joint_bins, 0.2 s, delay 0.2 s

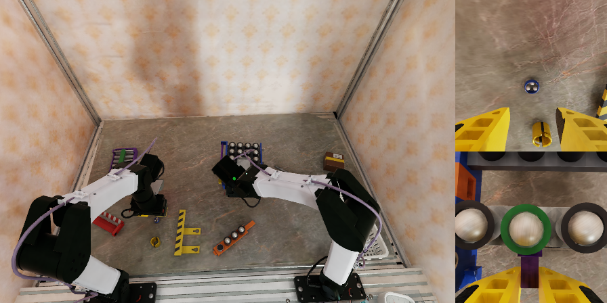R joints 47 104 68 -33 24 47, 319 -58 84, 53 -4 -85, -7 -100 0, 13. L joints -12 89 53 -54 0 -12, 239 237 58, 0 0 -100, -6 -100 0, 41. Camera -119 16 833, 62 -4 -78, -5 -100 2

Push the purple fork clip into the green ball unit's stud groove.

128 128 128 128 128 128 0 128 128 128 128 128 128 115
